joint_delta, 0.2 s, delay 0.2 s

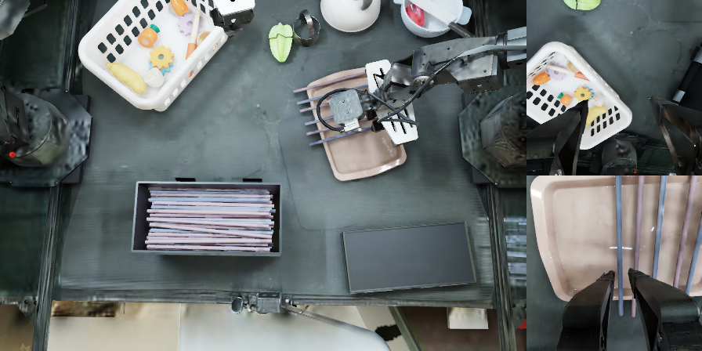R joints -8 -9 47 5 43 -27, 19 -194 51, -4 15 -99, 96 28 0, 12. L joints 16 16 -33 0 106 -1, 116 65 280, 1 0 -100, -96 -27 -1, 61. Camera -250 -8 838, 21 3 -98, 1 -100 -3

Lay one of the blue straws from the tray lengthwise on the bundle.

R500519510502474501499
